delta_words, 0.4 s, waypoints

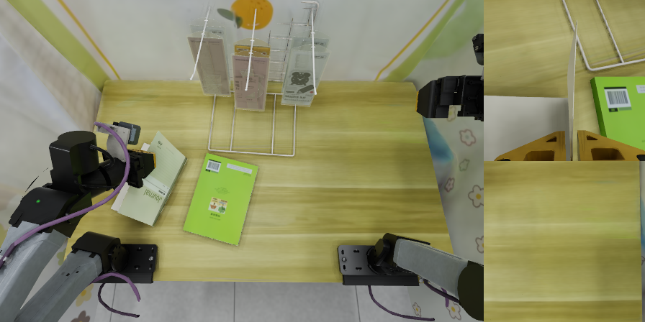R 371 432 265, 0 88 48, 100 1 -1, 93. L -227 600 227, 46 66 60, 89 -30 -34, 2. Camera 749, -2 94 34, 100 2 0

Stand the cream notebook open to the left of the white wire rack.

R right 0 L left 5 up 17 away 6 tipnear 8 cw 15 tipleft 4 close 2
